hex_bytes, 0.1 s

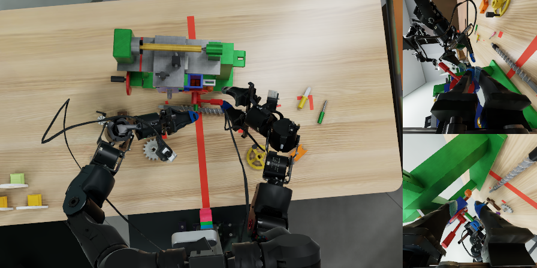R 54 1330 207, -70 46 55, -5 73 -68, 35. L -16 1317 153, 92 31 22, -31 95 -5, 0. Camera 1470, 0 100 8, 100 0 0

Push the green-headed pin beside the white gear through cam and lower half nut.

8008008008008008009FE7F07E57F78007D67E7FFF
